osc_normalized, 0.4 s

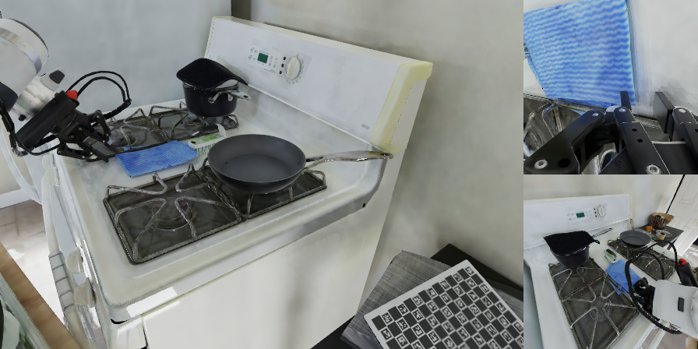R 370 258 25, 55 -25 -79, -73 32 -61, 29. Camera 67 -472 415, 66 53 -53, 65 -76 3

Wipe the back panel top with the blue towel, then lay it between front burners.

[0.019, -0.012, -0.025, 0.005, 0.003, -0.002, 0.33]
